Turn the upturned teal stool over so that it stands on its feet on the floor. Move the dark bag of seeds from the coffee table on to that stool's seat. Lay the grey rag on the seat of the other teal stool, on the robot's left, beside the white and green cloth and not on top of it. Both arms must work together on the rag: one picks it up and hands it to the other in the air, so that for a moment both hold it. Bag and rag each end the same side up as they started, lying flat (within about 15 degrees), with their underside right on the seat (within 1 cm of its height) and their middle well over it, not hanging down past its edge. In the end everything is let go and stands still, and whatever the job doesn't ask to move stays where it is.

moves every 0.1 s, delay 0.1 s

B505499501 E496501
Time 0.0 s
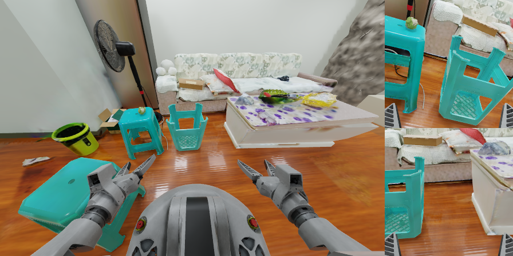C539 R571613327500537593600502499119e550563167 L441609329504536593595469508119e455563166 E500539

B510499500
B514498500
B518498500
B520497500
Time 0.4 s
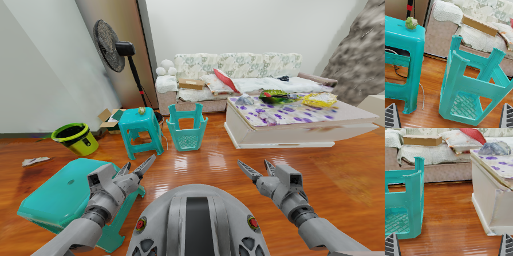C539 R571616328498537593600502501119e553566168 L440611327502536593595469510119e458566165 E500539

B521497500
B522497500
B522496500
B522496500
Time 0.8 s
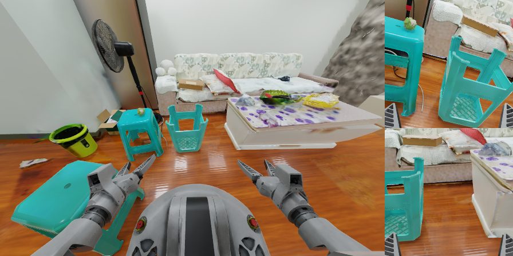C538 R571613329499537593600502500119e551563169 L440609330503536593595469508119e456563167 E500539

B522496500
B522496500
B522496500
B522496500
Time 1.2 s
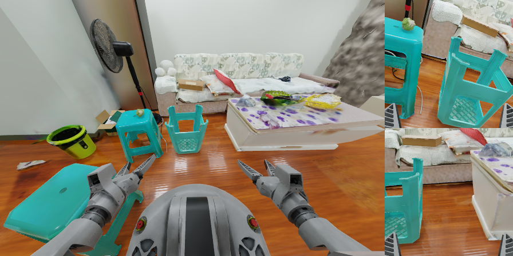C538 R572613328499537593600502500119e552562168 L441608329503536593595469509119e457562166 E500539

B522496500
B522496500
B522496500
B522496500
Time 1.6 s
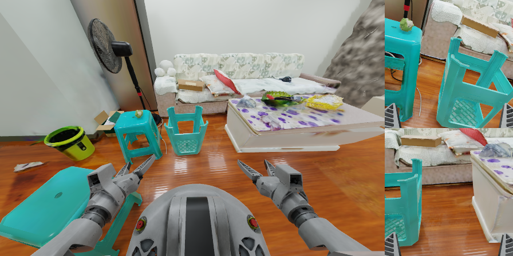C538 R571612330499537593600502500119e551562170 L440607331503536593595469509119e456562168 E500539

B522496500
B522496500
B522496500
B522496500
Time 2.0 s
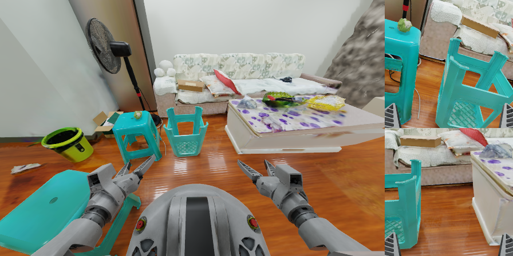C538 R570614328499537593600502500119e550564168 L440610329503536593595469509119e455564166 E500539

B522496500
B522496500
B522496500
B522496500
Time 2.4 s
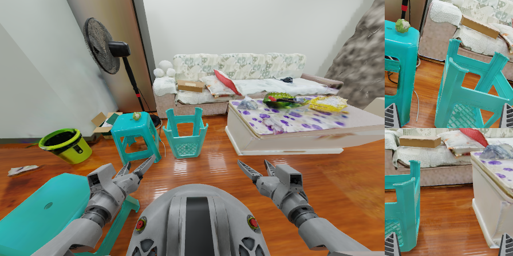C539 R569615326499537593600502501119e550565165 L438610326503536593595469509119e454565163 E500539

B522496500
B521497500
B521497500
B521497500
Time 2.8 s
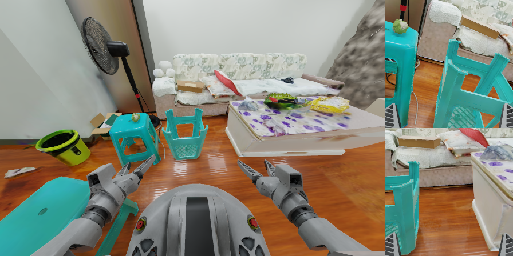C539 R569618330498537593600502501119e551567170 L438613330502536593595469510119e455567167 E500539

B522496500
B522496500
B522496500
B522496500
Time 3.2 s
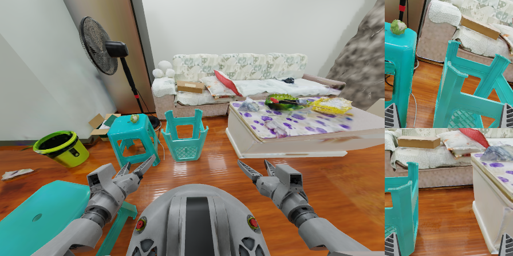C538 R567613327499537593600502501119e547563167 L436609327503536593595469509119e452563164 E500539

B522496500
B522496500
B522496500
B522496500
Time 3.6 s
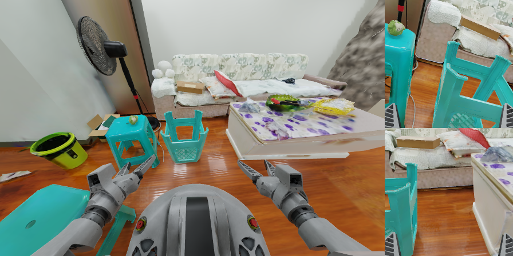C538 R571615330499537593600502501119e552564169 L440610330503536593595469509119e457564167 E500539

B522496500
B522496500
B522496500
B522496500
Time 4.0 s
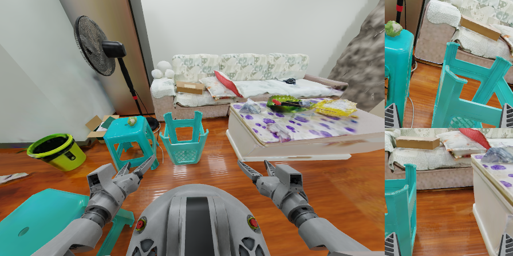C539 R573614329499537593600502500119e554564169 L443609329503536593595469509119e459563167 E500539

B522496500
B522496500
B522496500
B522496500
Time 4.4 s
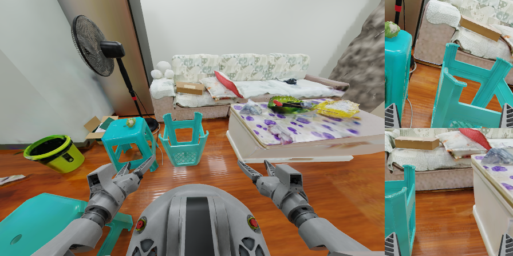C539 R569615329498537593600502501119e551565169 L438611328502536593595469510119e455565166 E500539

B521496500
B521496500
B521496500
B522496500
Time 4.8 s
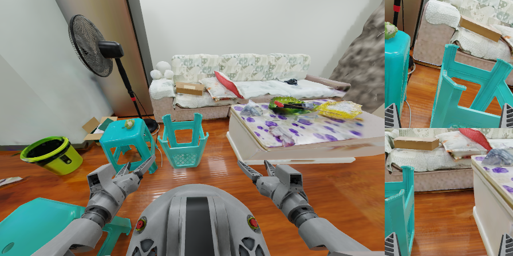C539 R569617324501537593600502498119e546567164 L438613327505536593595469507119e451567164 E500539

B522496500
B522496500
B522496500
B522496500
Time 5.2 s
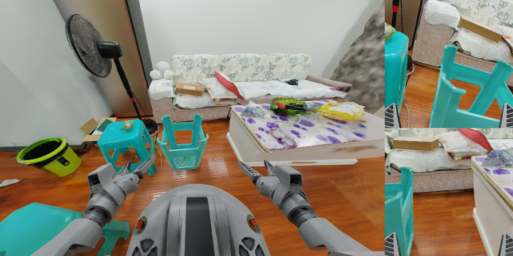C538 R570613329499537593600502501119e551563168 L440608328503536593595469509119e456562166 E500539

B522496500
B522496500
B522496500
B522496500
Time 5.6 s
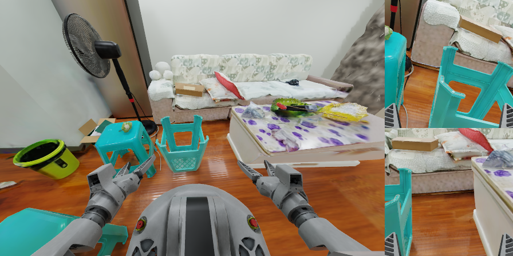C538 R568615325498537593600502501119e550565165 L438611324502536593595469510119e455565161 E500539

B522496500
B522496500
B522496500
B522497500
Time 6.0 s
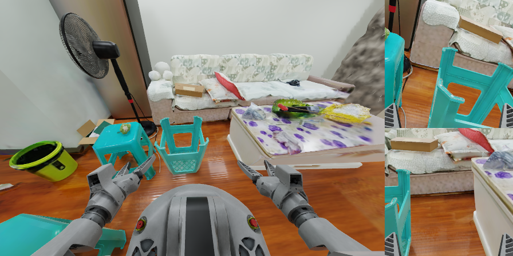C539 R571611323501537593600502499119e549561163 L440607326505536593595469507119e454561162 E500539

B522497500
B522497500
B522496500
B521496500
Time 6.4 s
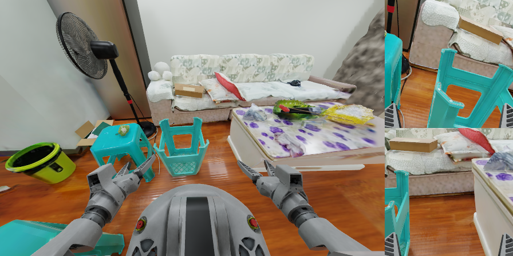C538 R570613328499537593600502500119e550562168 L439608329503536593595469508119e455562166 E500539

B521496500
B521496500
B522496500
B522496500
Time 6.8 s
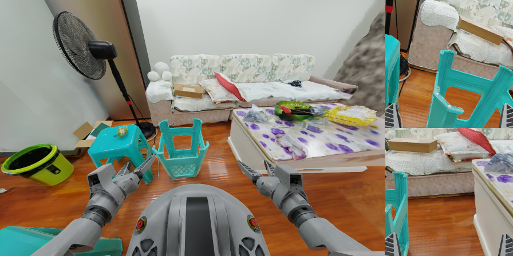C538 R571614329499537593600502501119e552564169 L440610329503536593595469509119e457564166 E500539

B522496500
B522496500
B522496500
B522496500
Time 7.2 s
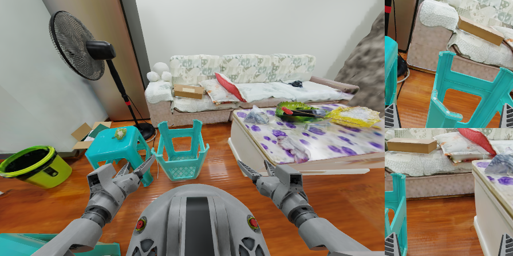C538 R572611328500537593600502500119e551561168 L441607329504536593595469508119e456561166 E500539

B522496500
B522496500
B522496500
B522496500
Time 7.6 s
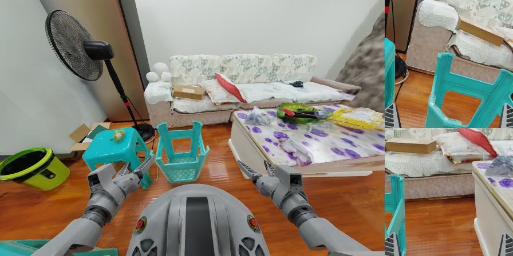C538 R573613331499537593600502500119e553563171 L442609331503536593595469509119e458563168 E500539

B522496500
B522496500
B522496500
B517497500
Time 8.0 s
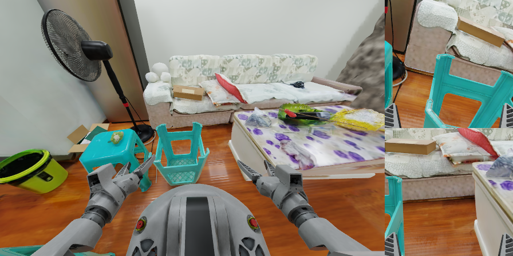C539 R571615327500537593600502500119e551565166 L441611328504536593595469508119e456565164 E500539

B512497500
B507498500
hold
hold
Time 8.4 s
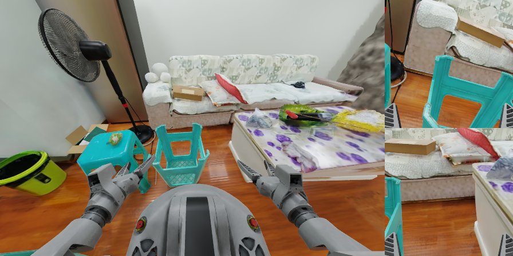C538 R571615328500537593600502500119e550564168 L440610329504536593595469508119e455564166 E500539

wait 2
R503499498500500502490
R506498497501501504490
R513495493502502507484
R518494490502502510490e504492495
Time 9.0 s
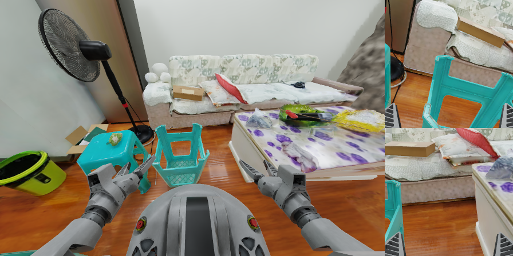C538 R572614328499536593600506499105e550564168 L440610329504536593595469508119e455564166 E500539

R526493486503503513484e507491494
R528491483504503515490
R532491482504504517483
R533491482504505518489e512492494
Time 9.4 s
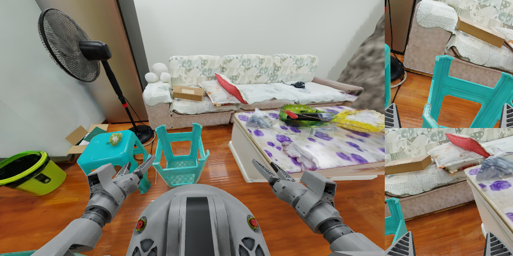C538 R582609323495531595597526497082e551562167 L440610329504536593595469508119e455564166 E500539

R522495488502503511495e516490493
R520496487502502510490
R526491485504503515490
R522495488502503510495
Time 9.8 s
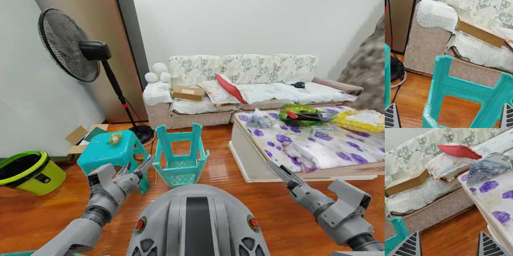C538 R592605318494525597589545494065e555560165 L440610329504536593595469508119e455564166 E500539

R521496488502503511489e514492495
R526492485503503515489e518491495
R522496487502502510495
R521497490501502511490
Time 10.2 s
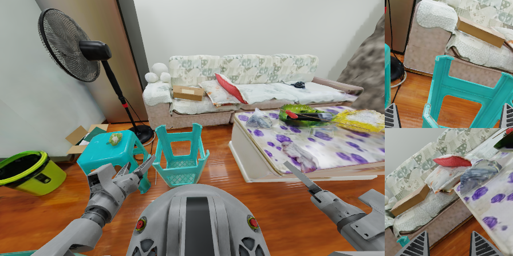C538 R602602313494519598579561493049e561559164 L440610329504536593595469508119e455564166 E500539

R528494489501504516490
R533496494500505517482
R532499499498505517489
R532502508495505517483
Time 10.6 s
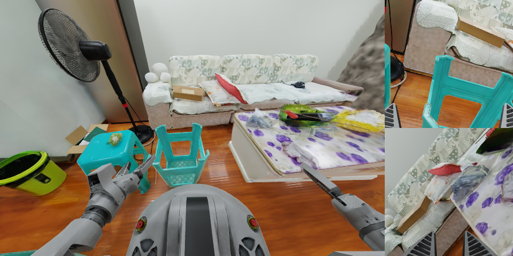C538 R613599311497517599564576489029e567558164 L440610329504536593595469508119e455564166 E500539

R531504515493505516489
R516503511496502509494
R516503513495502509493
R525504517493505513493
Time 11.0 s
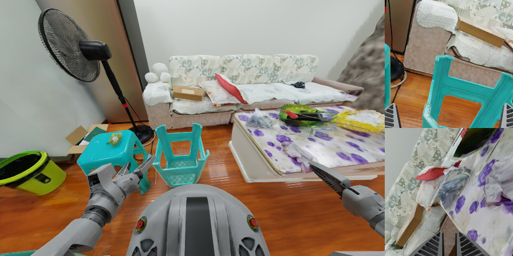C538 R625600315500525597545586478008e580559167 L440610329504536593595469508119e455564166 E500539

R518503514495503509500
R517505515495503509500
R526506518494506513500
R517503514496504508500
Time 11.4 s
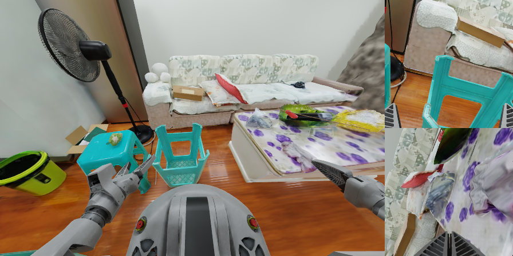C538 R634602322501533594528590468001e590559170 L440610329504536593595469508119e455564166 E500539

R516505514498507506500
R523508517498511509500
R522511520499514510500
R521513520501517508500
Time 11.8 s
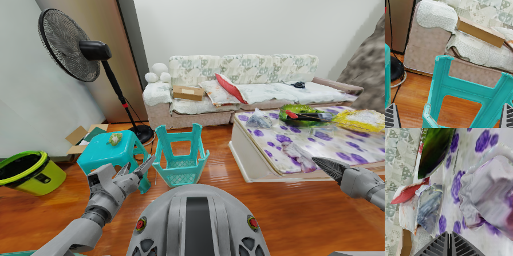C538 R641605327508537593516591462001e594562174 L440610329504536593595469508119e455564166 E500539

R519512520502518507500
R520510519503518506500
R514505512502512503500
R511503510502510502500
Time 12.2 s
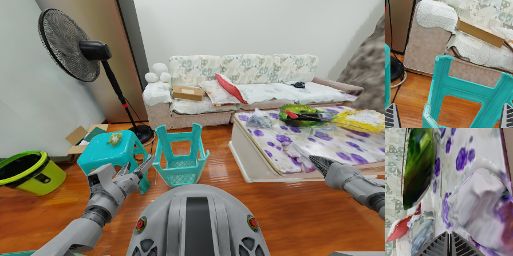C538 R648611334525537589498592462001e591573179 L440610329504536593595469508119e455564166 E500539

R512507509501511503500
R511506510502511503500
R508502508502507502500
R507501506501506502500
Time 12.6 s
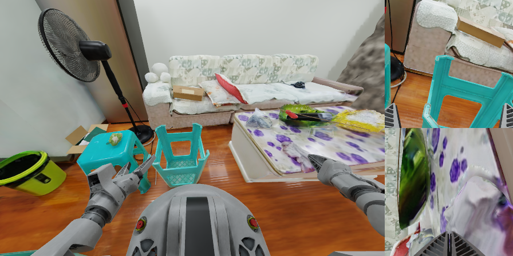C538 R651614337536537586490593464001e588580183 L440610329504536593595469508119e455564166 E500539

R507503505500506501500
R505502505501505501500
R504501504501504501500
R505502503501504501500
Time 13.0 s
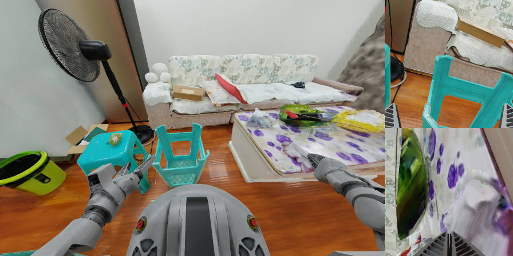C538 R653616339541537583485593465001e587584187 L440610329504536593595469508119e455564166 E500539

R503501502
R503502502500503501500
R504504502500503501500
R504501503500503501500
